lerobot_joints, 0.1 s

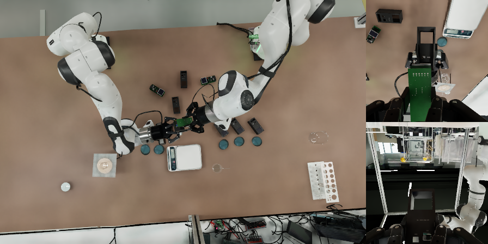R joints 35 38 -12 -114 118 78 28, 470 -21 263, -13 95 28, -99 -12 -4, 41. L joints -74 8 30 -108 -40 139 -118, 460 -12 384, 9 -61 -79, 99 15 0, 35. Camera 584 -39 1525, -11 1 -99, 7 100 0
{"right_j1.pos": 34.6, "right_j2.pos": 38.1, "right_j3.pos": -11.9, "right_j4.pos": -114.5, "right_j5.pos": 118.1, "right_j6.pos": 78.4, "right_j7.pos": 27.7, "right_grip.pos": 47, "left_j1.pos": -74.3, "left_j2.pos": 8.0, "left_j3.pos": 29.5, "left_j4.pos": -108.3, "left_j5.pos": -40.3, "left_j6.pos": 139.2, "left_j7.pos": -118.3, "left_grip.pos": 39}

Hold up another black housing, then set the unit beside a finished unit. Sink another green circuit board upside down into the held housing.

{"right_j1.pos": 34.7, "right_j2.pos": 37.1, "right_j3.pos": -11.7, "right_j4.pos": -116.0, "right_j5.pos": 117.6, "right_j6.pos": 77.6, "right_j7.pos": 30.3, "right_grip.pos": 1, "left_j1.pos": -74.3, "left_j2.pos": 8.0, "left_j3.pos": 29.5, "left_j4.pos": -108.3, "left_j5.pos": -40.3, "left_j6.pos": 139.2, "left_j7.pos": -118.3, "left_grip.pos": 0}
